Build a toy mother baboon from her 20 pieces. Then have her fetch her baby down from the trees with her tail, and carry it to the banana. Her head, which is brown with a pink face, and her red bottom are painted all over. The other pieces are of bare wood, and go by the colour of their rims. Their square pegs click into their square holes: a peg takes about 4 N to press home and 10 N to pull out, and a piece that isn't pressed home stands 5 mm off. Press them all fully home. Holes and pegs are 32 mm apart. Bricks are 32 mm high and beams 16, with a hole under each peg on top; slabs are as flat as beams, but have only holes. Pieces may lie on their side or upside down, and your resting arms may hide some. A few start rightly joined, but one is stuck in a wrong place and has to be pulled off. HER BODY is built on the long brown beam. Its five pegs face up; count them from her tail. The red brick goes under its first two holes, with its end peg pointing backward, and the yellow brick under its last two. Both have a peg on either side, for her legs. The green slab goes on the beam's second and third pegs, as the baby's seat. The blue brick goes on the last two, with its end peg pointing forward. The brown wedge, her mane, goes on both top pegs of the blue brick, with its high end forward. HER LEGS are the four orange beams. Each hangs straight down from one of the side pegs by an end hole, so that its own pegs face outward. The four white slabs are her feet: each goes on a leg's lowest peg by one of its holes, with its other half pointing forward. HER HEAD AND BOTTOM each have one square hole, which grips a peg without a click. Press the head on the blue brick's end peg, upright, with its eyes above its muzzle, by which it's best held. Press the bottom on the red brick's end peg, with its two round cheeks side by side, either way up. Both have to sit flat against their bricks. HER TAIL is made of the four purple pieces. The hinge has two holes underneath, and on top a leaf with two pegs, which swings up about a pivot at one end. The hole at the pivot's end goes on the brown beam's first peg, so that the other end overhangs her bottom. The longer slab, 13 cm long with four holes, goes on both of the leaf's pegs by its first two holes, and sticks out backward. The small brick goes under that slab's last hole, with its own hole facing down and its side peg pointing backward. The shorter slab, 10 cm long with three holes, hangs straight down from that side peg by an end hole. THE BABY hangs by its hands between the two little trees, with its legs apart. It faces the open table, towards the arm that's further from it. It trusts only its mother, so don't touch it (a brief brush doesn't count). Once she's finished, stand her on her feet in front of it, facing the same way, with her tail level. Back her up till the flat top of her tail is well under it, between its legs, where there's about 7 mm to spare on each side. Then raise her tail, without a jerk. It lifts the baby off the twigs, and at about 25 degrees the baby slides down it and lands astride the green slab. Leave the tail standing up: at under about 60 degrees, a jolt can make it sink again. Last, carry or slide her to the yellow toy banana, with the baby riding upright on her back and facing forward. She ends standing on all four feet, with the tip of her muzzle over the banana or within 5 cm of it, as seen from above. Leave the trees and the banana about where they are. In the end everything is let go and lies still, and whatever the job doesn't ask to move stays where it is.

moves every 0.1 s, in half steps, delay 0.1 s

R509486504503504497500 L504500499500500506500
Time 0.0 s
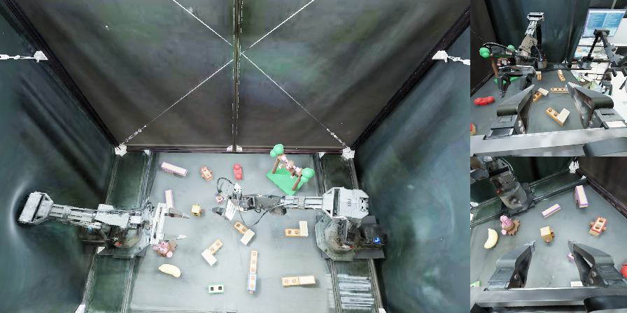C563 R474777334415549520532517593062 L459750302599501490490492401062

R517472506505506495500 L511500499501500513500
R541438509511510490500 L519494497502502525500
R562406510516514486500 L526486494504502534500
R594390497514514477500 L519484497507502545500
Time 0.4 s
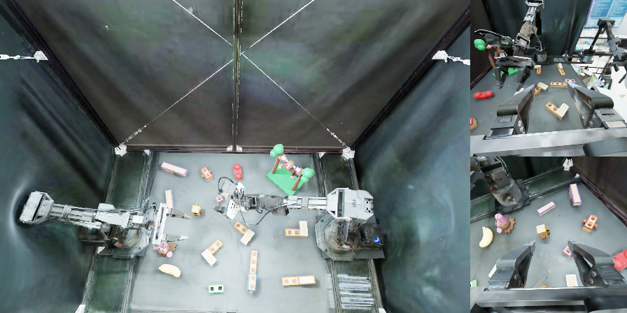C563 R480772336421555528539509592062 L461753302598517489490492401062

R615388487511512472500 L513480497507502553500
R632396468504506468500 L496474501506500557500
R640410456500500467500 L483470504505500559500
R643424444494492467500 L463464507507500560500
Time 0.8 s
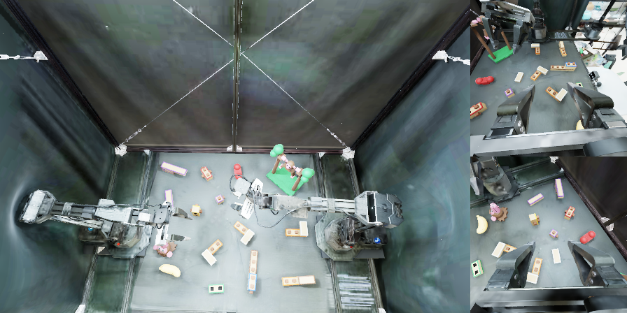C563 R502755332435568534543496590062 L461753302585552490492493401062

R645434436492488467500 L452458510508500558500
R646444431488480468500 L435450512508498558500
R646450424488474468500 L422442513508498558500
R645456426487470470500 L420442514507496553500
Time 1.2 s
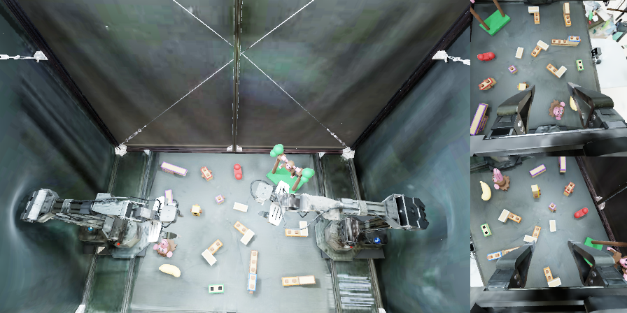C563 R532745318449584522530493595062 L447747304555583494495496400062

R644460422487466472500 L420442512506496547500
R632466431488466476500 L437450511504496532500
R616472441489468479500 L455460507503498521500
R583480458491476485500 L478474505499498510500
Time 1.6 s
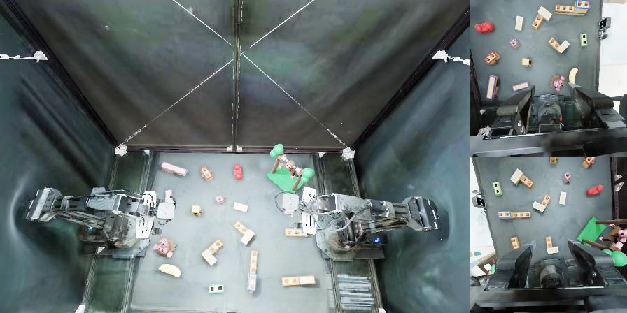C563 R554740308459591508512497599062 L437741305536593497497498400062

R557486471492482490500 L491480502
R527490484495488495500 L499484502
R508494494499494498500 L501486502
R496494499 L501488504
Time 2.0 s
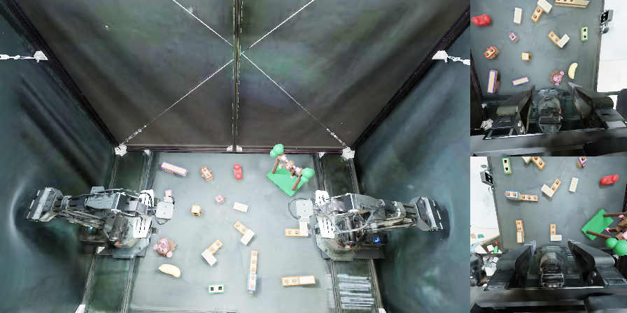C563 R562739304463593502504499600062 L436740305534594497497497400062

R494494500 L501488504
R494494500 L501490502
R494496500 L500492500
R496498501 L498496499
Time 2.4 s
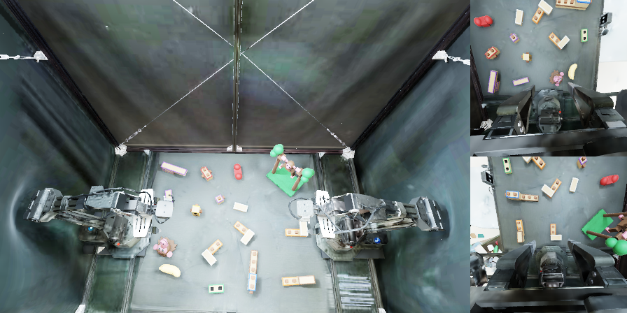C563 R562738304462593502504499600062 L436739305535594497498497400062

hold
hold
hold
hold
